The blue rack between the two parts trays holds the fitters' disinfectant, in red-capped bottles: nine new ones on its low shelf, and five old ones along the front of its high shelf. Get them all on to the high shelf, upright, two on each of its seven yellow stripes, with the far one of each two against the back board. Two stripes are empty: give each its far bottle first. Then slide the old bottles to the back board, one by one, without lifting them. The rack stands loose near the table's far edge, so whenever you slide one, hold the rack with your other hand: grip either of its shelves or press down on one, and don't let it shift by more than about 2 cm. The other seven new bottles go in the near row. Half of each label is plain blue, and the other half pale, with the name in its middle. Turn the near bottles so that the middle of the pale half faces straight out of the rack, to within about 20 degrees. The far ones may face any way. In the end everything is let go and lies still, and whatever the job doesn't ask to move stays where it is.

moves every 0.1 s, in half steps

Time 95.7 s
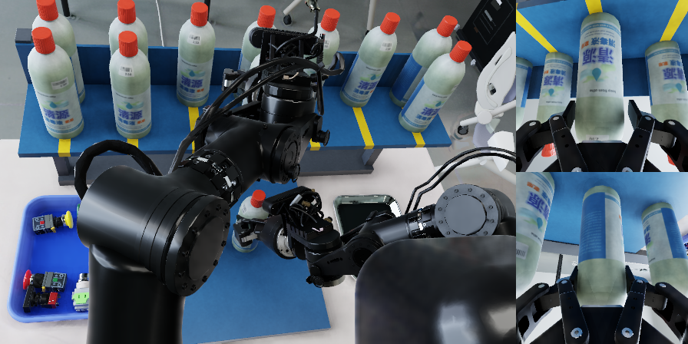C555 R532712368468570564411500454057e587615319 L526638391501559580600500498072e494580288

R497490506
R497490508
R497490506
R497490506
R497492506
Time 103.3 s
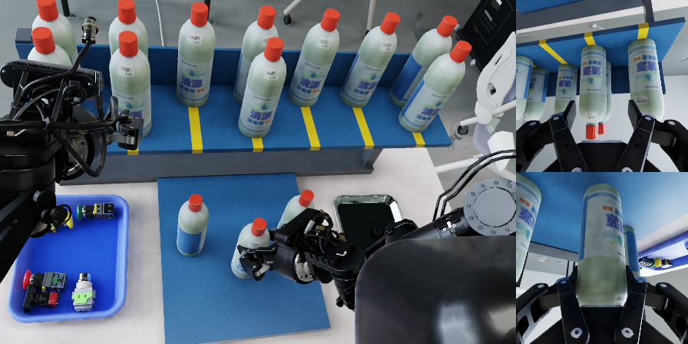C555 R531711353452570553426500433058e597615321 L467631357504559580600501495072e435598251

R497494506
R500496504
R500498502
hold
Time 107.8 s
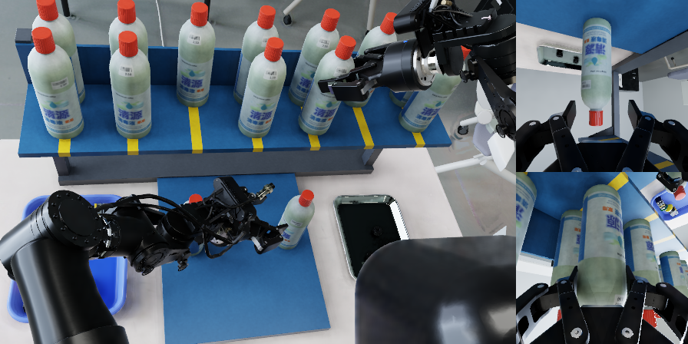C555 R552636394442569543441500419058e614594310 L544704364571550549557500418072e463628307

R501514510 L514510500500504498500
R503514510e506518513 L514510500e504520502
R501510506e509516509 L512510501502504500500
R500504504 L512510499
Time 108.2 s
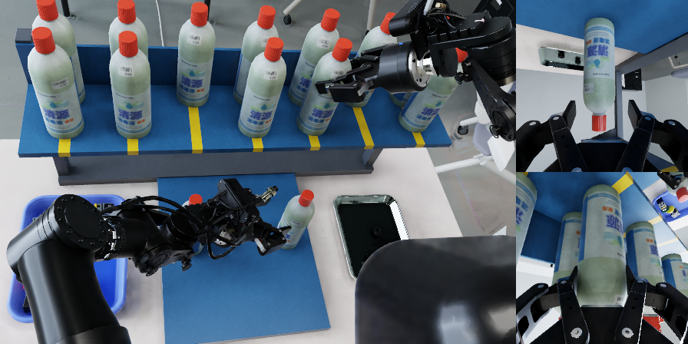C555 R551638396442569542441500419058e614596311 L546706364572550548555501416072e464631308

R502506502 L512510499500504498500
R502504502 L510508497
R502504500500500502516 L506504499
R502504500500500502516
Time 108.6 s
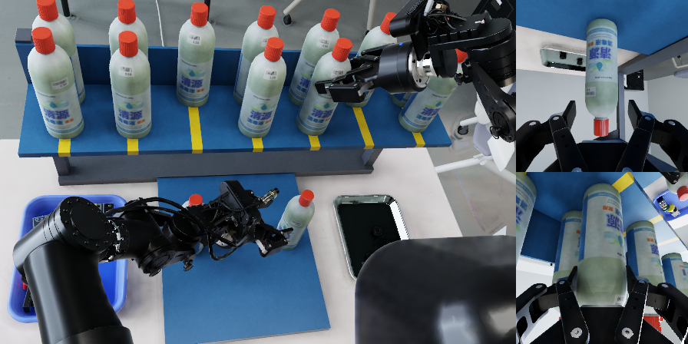C555 R551638396441569543442500419065e615596311 L548708364573549547554500416072e465632308

R504506500498500500512
R504506500
R502508500
R502508498
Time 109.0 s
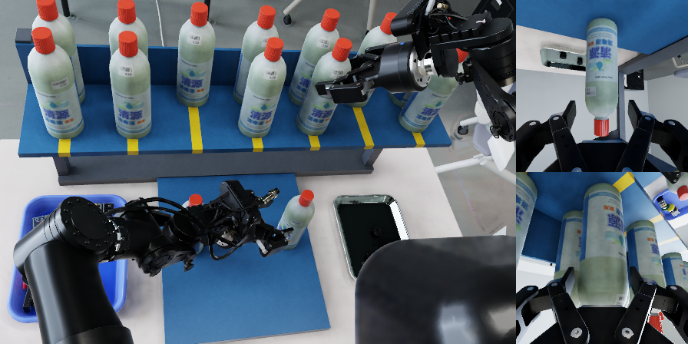C555 R552638396441569542442500419072e615597312 L548708364574549547554500416072e465632308

R500504498
R502502500
hold
hold
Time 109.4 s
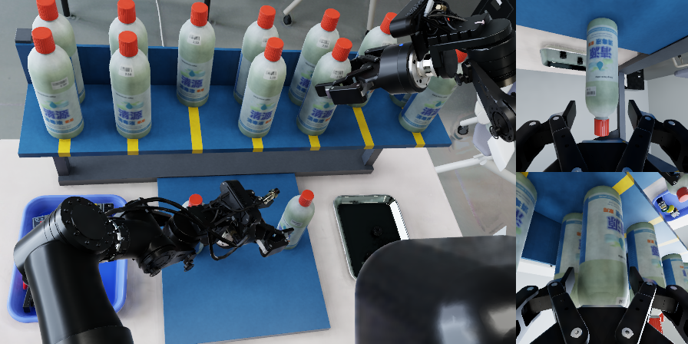C555 R552639396441569542442500419072e615597312 L548708364574549547553500415072e466633308

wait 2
L517510510
L534520520
L547530526
L547532528
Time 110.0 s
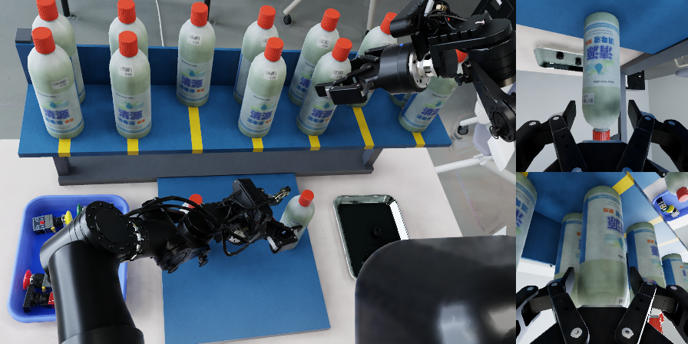C555 R552639396441569542442500419072e615597312 L555712369574549547553500415072e472637310

L534524518
L525520513
L522518515
L515512508e508526497
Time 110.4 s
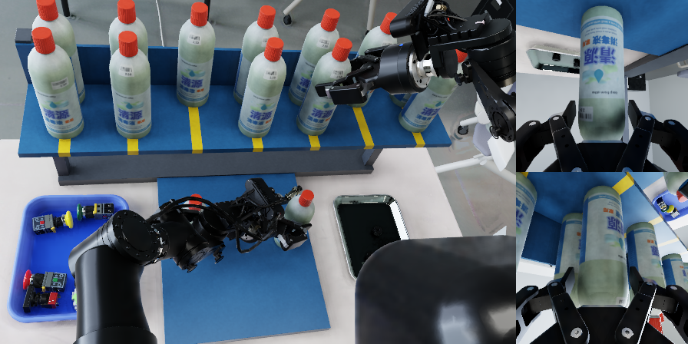C555 R552639396441569542442500419072e615597312 L560715372574549546553500415072e478643310

L506504503500500500472e497518496
L498502504498498500472
L496502503500498502482
L498502502500500502487
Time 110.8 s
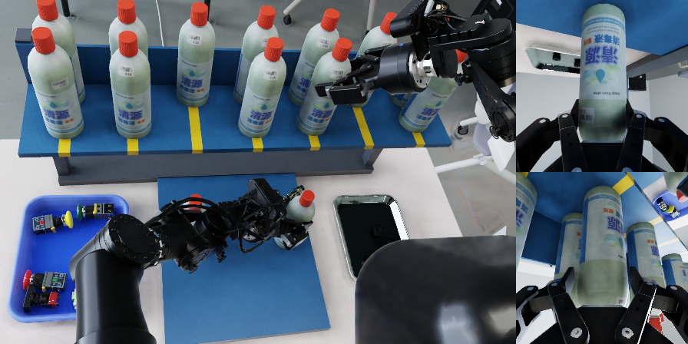C555 R552639396441569542442500419072e615597312 L561715372574549546553500415058e478644310

L498494500500500500487
L498488498500500500487
L501470494
L503452492
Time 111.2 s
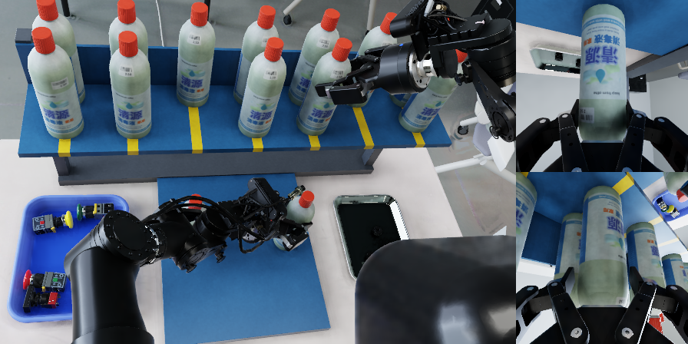C555 R552639396441569542442500419072e615597312 L561713370574550546553500415058e476642310

L504462499e480484500
L504480502e488500497
L501492504
L501494504
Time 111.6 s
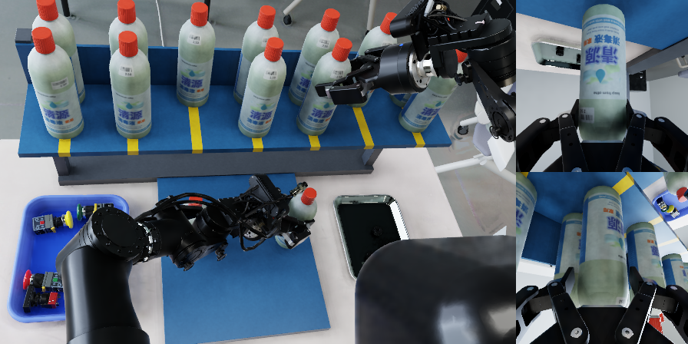C555 R552639396441569542442500419072e615597312 L561710370574550546553500415058e474641310

L504492502
L504492502
L502494502
L502496502
L502496502
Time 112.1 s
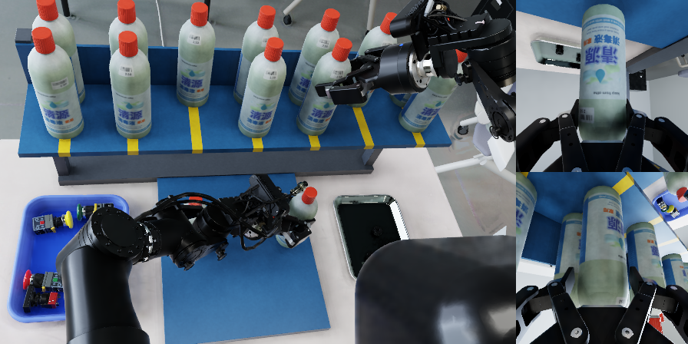C555 R552639396441569542442500419072e615597312 L561710370574549546553500415058e474640310

hold
hold
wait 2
L488476497500494500490
L477454493500490500490
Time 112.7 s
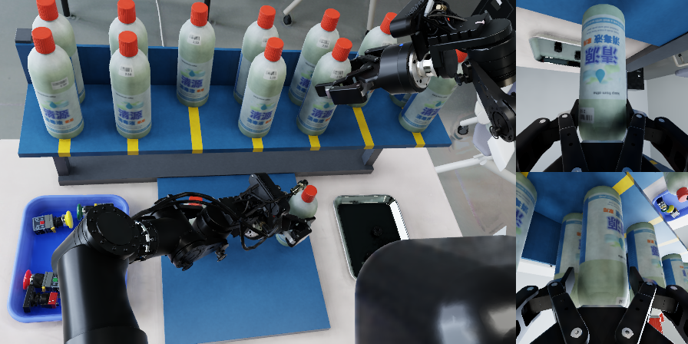C555 R552639396441569542442500419072e615597312 L560706370573549548555500417058e472638310

L471438490500488500490
L469436488500486502490
L469434486500486500490
L481456490500492500490
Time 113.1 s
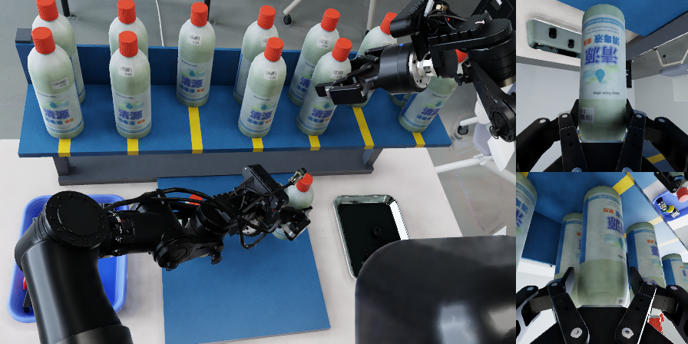C555 R552639396441569542442500419072e615597312 L554694368568549555563500422058e464628308

L479456491500492500490
L471446490500488502490
L467432490500486500490
L479454493500490500490e474482483
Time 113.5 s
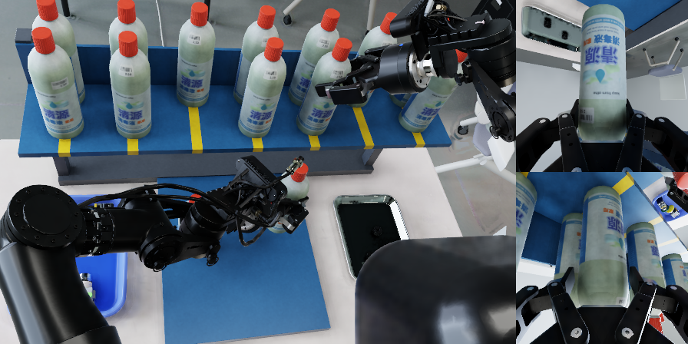C555 R552639396441569542442500419072e615597311 L549683366563549560569500428058e459621304

R513494492e525500495 L479456493502490500490e474484483
R525490481e540496487 L471448490500486500490
R531484478 L467434490500486500490
R522486485 L479454493502492500490
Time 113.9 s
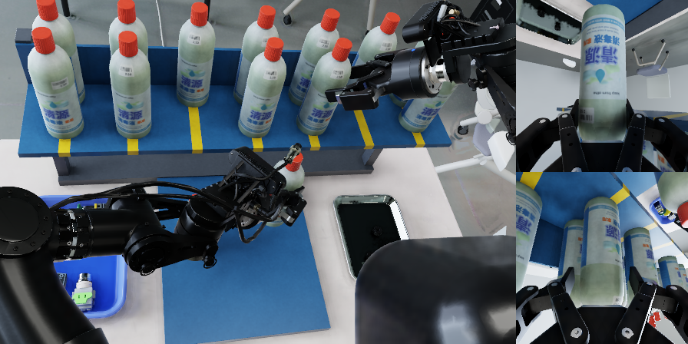C555 R556638393441569542442500419072e621596309 L543673365557549566576500434058e454616300

R519496480 L478454495502490500490
R520508470502500502500 L471446492500486502490
R521508462503500504500 L469430492502486500490
R515502476 L478454495502490500490
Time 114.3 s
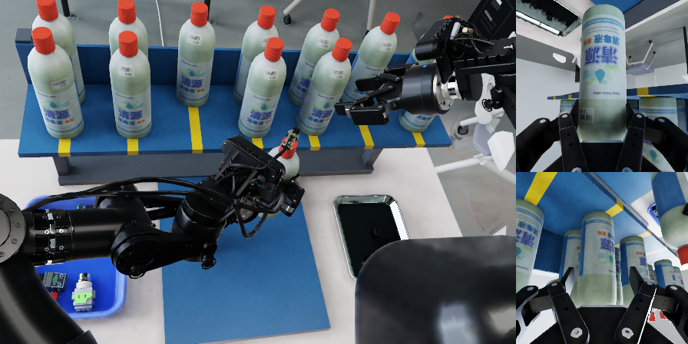C555 R560640387441569542442500419072e629595305 L538663364551549571581500442058e451609296

R500518470503496504500 L476456495502490502490
R491538459505494507500 L469446492500486502490
R490552448501494506500 L465430494502484500490e494444463
R496534465 L476452497502490500490e502450470
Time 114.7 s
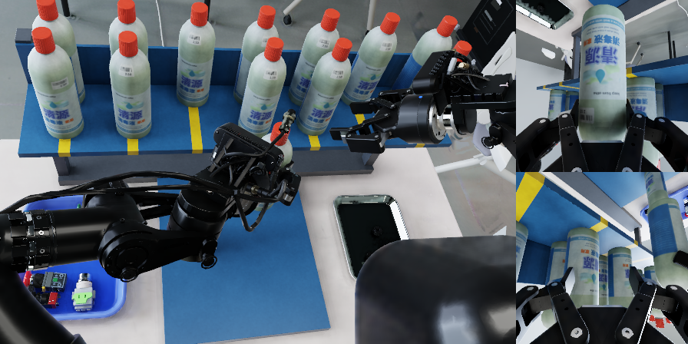C555 R558647379437566542444500417072e636597302 L533652362544550575587499450058e450602290

R484532470501494504500 L473454503504490502490
R470540468503490504500 L465448504502484502490
R465554459500486504500 L459434505502482500490
R477534473500492502500 L475452503502490500490e506458466
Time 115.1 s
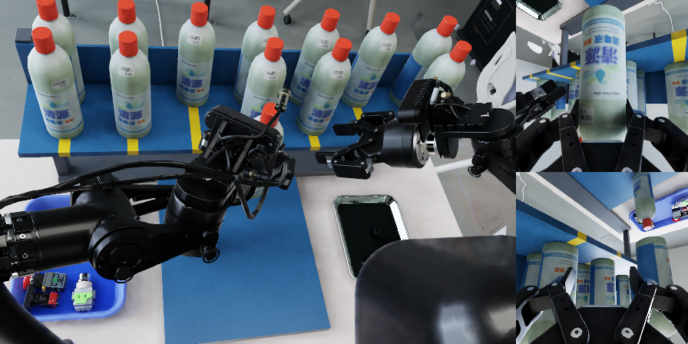C555 R553656373433564538450500413072e638600303 L527643362536550579591499459058e449596285

R475536477502492502500 L470456514502488500490e512456469
R463542473503490504500 L457452525502482502490
R460556465500488504500 L450442530504480500490
R473536475500492502500 L465462520502486500490
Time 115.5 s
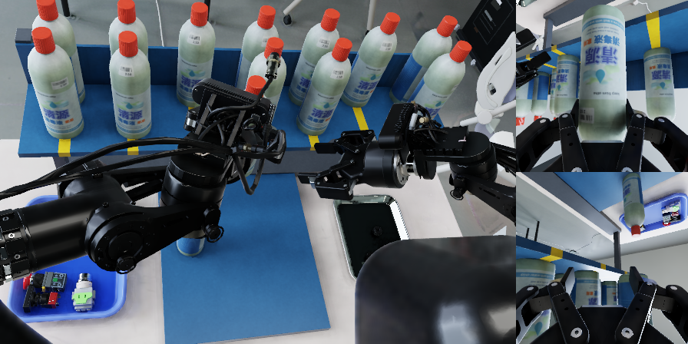C555 R547664368429562534456500410072e637603306 L519634366527550583595500469057e451590280

R472538478500492502500 L466472528502486500490e518472484
R462546479503490504500e489530525 L457476541500482502490e526468487
R457560475501490504500e484536530 L446468550502478502490
R470542480500494504500 L464478534502486500490
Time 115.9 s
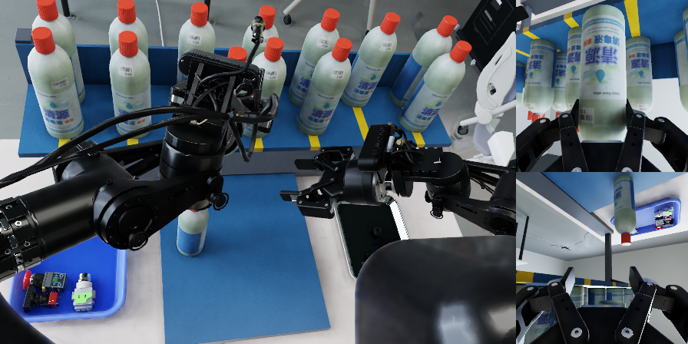C555 R540673364426559531462500408072e634608310 L511629374517549585598500480057e454586279

R469542488500494502500 L466500534500486500490
R461548493501492504500 L459514541500482502490e531482508
R455560490500490504500 L452518549500478502490e539480511
R470544494500494504500 L468506534502486502490
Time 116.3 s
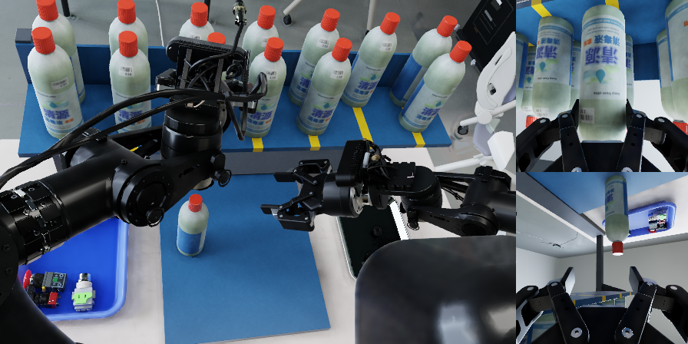C555 R532682362422557527467500406072e629613315 L504630381507549587600500492057e459583281

R470544496500494504500 L479510524500492500490
R464552502501494504500 L479520520498492500490e525490507
R456564497501492504500 L477524523500490502490e533486508
R470544496500494502500 L484512516501494504490
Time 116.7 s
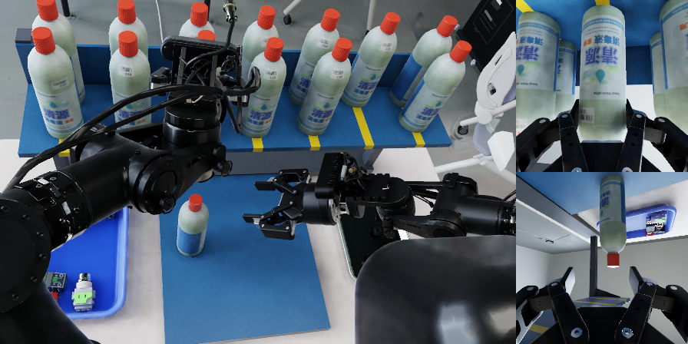C555 R525692362419554524471500404072e623621320 L501634385502549587600500498058e463582282

R472544495500494502500 L491512511
R468544498501494504500 L491514507500496500490
R466548494500494504500 L489514507e528486499
R478532495 L491510505e533480494
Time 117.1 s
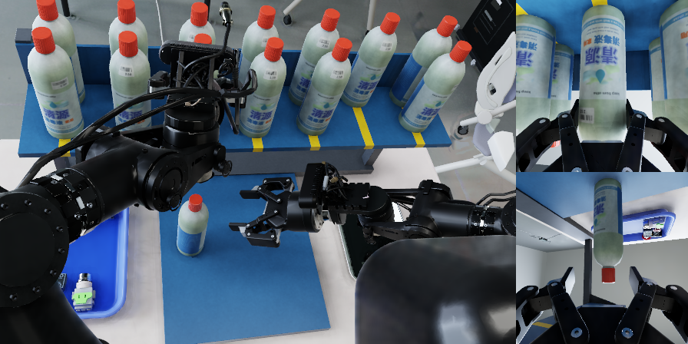C555 R519700362417552522475500403072e617628322 L500637386501550587600499499058e466581283

R482526496500498502500 L493502505
R482522498500498504500 L496504503
R486518498 L496504501
R488516499 L496504501500498500516e519490496
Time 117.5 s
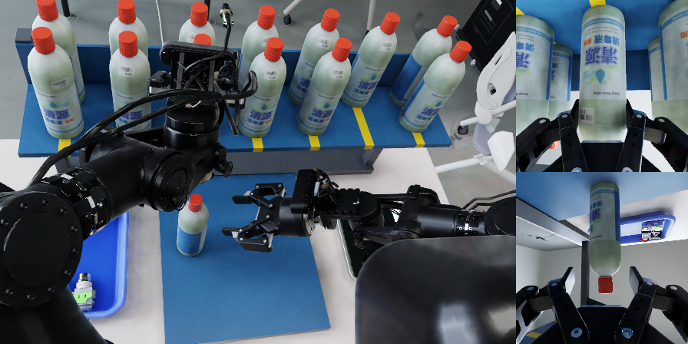C555 R517704362416551521476500403072e614632323 L499637387500549587600500500059e469580283

R490512499502498502500 L496504501500500500516e523488495
R490512497 L496504500500500504512
R492512499 L494508499
R490512499 L496508498
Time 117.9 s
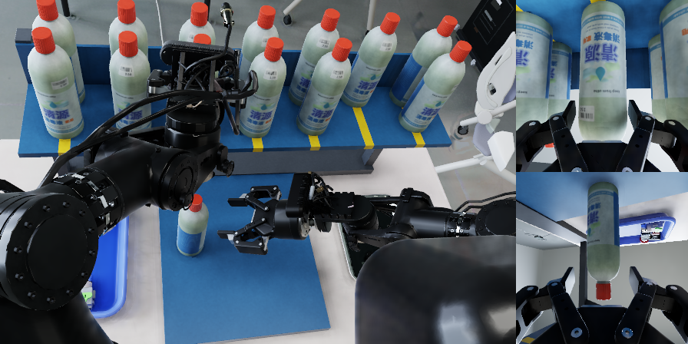C555 R515707361416550520477500403072e612635323 L499637387500548588600500500072e471578282

R490512499500498502500 L496506498
R494508499 L496504500
R498504500 Le515494496
Le513494496
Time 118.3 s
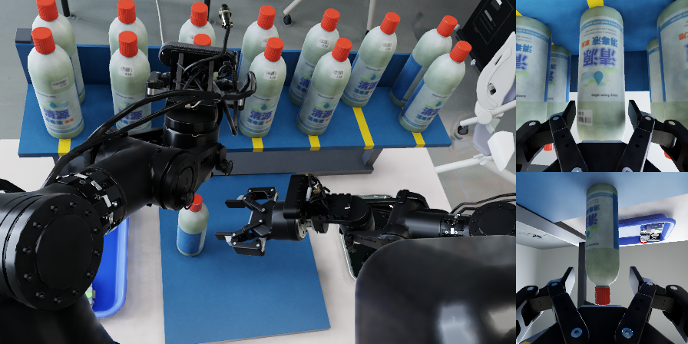C555 R514708361415549519478500403072e611636323 L499638387500549587600500500072e472578282

hold
hold
hold
hold
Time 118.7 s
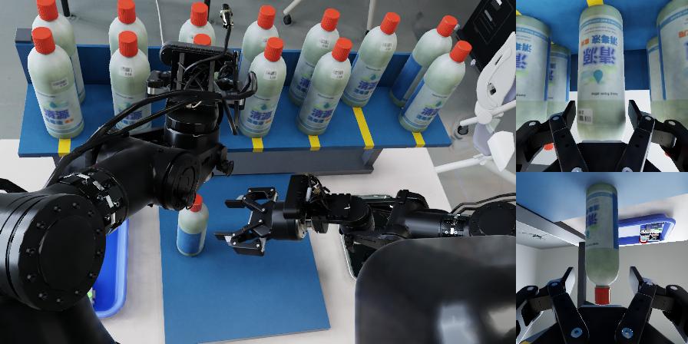C555 R514708361415549519478500403072e611636323 L499637387499549587600501500072e473578282

hold
hold
hold
R481510506 L501496478
R461522509 L501492458
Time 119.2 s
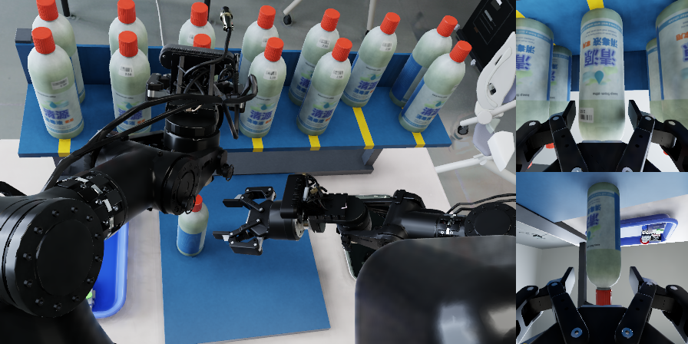C555 R512709362415549520477500403072e609638323 L499637384500549587600501500072e472577280

R444530509 L493488441500508500500
R436534510 L488484434498514500500
R459522505 L489490458498508498500
R472514501 L482486468500518498500
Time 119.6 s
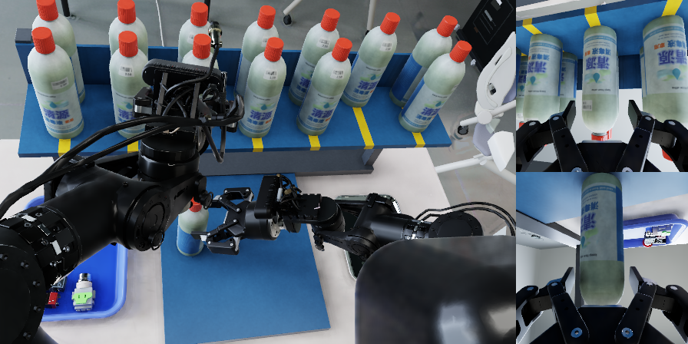C555 R502715364415549519478500402072e599645323 L498635374507550587600501491072e463576270

R475514507 L471486460500530500500
R479510504500500500472 L449484455498530498500e385556434
R492504499500500500472 L443484457498528498500e385576436
R498500500500500500481 L455488474501516494500
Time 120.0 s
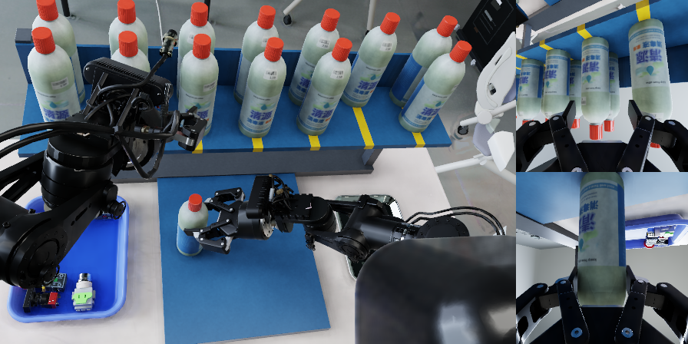C555 R499716365415549519478500402059e596647322 L489632366525550583595502470072e445585258

R500500502500500500486e508512499 L451492486501516494500
R500500500500500500486e508512497 L439498485498524500500
R502500502498502500486 L435498490498516498500e457554477
R502496500 L445496487500512498500e464550481
